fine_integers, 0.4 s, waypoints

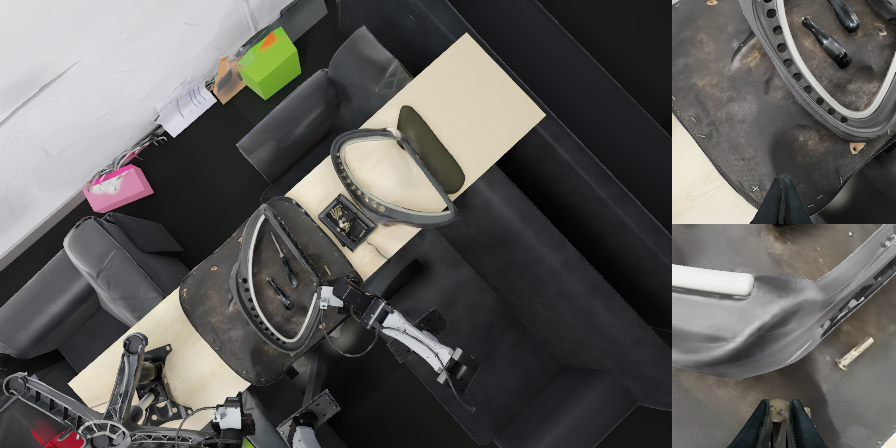R 290 -97 114, 39 32 -86, 74 -67 8, 10. L 228 271 285, 56 -40 -72, -57 -82 1, 0. Camera 373 -160 1466, 6 -5 -100, -60 -80 0
28964,-9699,11354,-26458,-12101,-7597,990,22834,27137,28491,25916,-8080,10330,0

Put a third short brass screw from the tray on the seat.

27984,-9276,8136,-26362,-12202,-6585,0,22827,27125,28495,25896,-8100,10345,0
